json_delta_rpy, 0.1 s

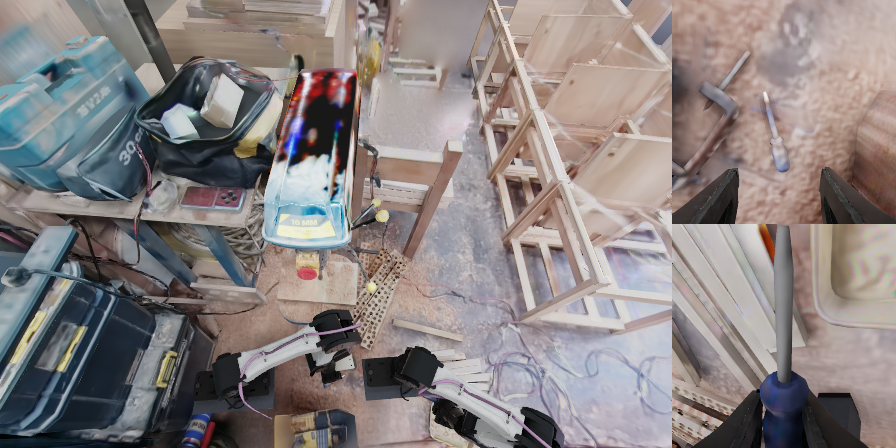R -63 -414 137, 40 3 -91, -83 43 -35, 19. L 55 -48 130, -14 -27 -95, -98 -13 18, 41. Camera -108 -44 1403, 55 -3 -83, -7 -100 0

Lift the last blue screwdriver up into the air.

{"right": {"position": {"x": -7.8, "y": -5.1, "z": -1.5}, "rotation": {"roll": 0.1, "pitch": 2.2, "yaw": -2.2}, "grip": 0.00}, "left": {"position": {"x": -1.1, "y": 5.3, "z": -7.4}, "rotation": {"roll": 0.2, "pitch": -0.1, "yaw": -0.5}}}
